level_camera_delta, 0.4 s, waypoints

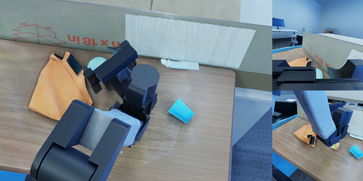R -92 757 417, -63 8 77, 77 -10 64, 72. Camera 823, 0 91 40, 100 0 0

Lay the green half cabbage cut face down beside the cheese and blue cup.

R495510505498498501501
